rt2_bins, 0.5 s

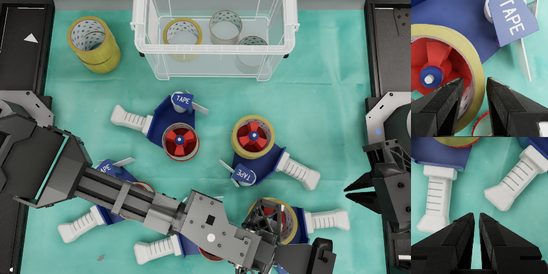R -134 -258 149, -11 49 -87, 98 22 0, 0. L -231 -115 75, -12 -33 -94, -95 31 1, 20. Camera -133 3 687, 19 1 -98, 1 -100 -1

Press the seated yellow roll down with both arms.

0 98 173 126 128 128 127 212 147 143 161 96 136 171 206
